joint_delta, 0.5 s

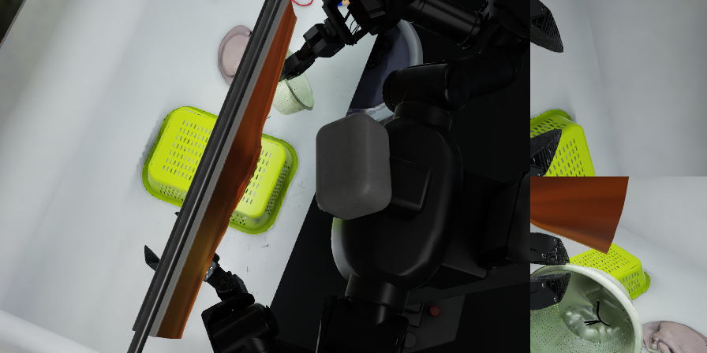R joints 43 -36 -48 -134 -161 46 -57, 295 -272 256, 54 56 -63, -45 -45 -78, 8. L joints 7 45 -14 -139 52 40 24, 460 129 198, 83 -37 -42, -41 -91 0, 92. Camera 165 279 1669, 7 -22 -97, -96 -29 0

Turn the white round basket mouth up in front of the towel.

R526523447503483516460492
